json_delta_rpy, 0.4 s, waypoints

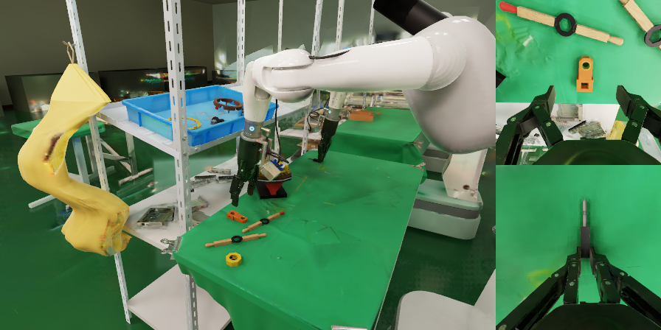R 418 -498 14, 18 -3 -98, -19 -98 0, 13. L 471 222 83, 18 -4 -98, 4 100 -3, 85. Camera 2 988 551, 47 -81 -35, -86 -51 0

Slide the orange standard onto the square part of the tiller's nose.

{"right": {"position": {"x": 0.0, "y": -0.1, "z": 0.0}, "grip": 0.00}, "left": {"position": {"x": 3.6, "y": 0.9, "z": -15.2}, "rotation": {"roll": 1.6, "pitch": -0.1, "yaw": -2.2}, "grip": 0.90}}
